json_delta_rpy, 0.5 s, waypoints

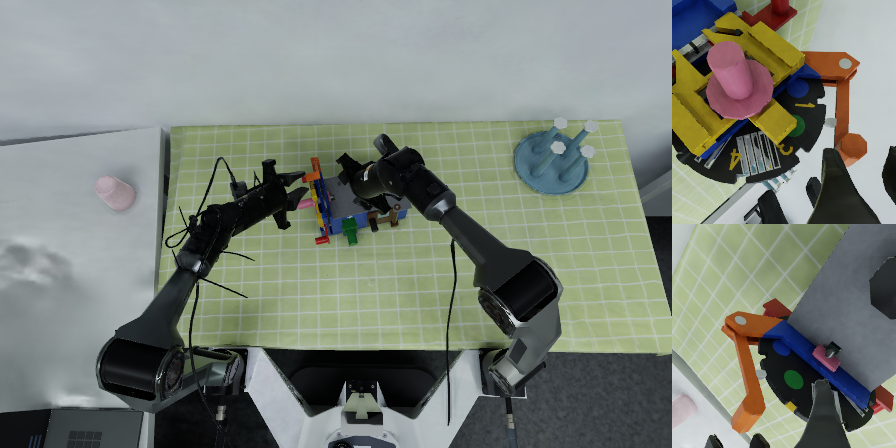R 355 13 192, 23 40 -89, -64 -62 -45, 41. L 367 122 213, 64 -57 -52, 70 13 71, 28. Camera -4 -1 999, 33 5 -94, 0 -100 -6

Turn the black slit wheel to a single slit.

{"right": {"position": {"x": -13.5, "y": 16.9, "z": 23.8}, "rotation": {"roll": -10.5, "pitch": -9.6, "yaw": 10.4}, "grip": 0.36}, "left": {"position": {"x": -6.6, "y": 12.5, "z": 25.2}, "rotation": {"roll": -10.1, "pitch": 6.7, "yaw": -5.8}}}
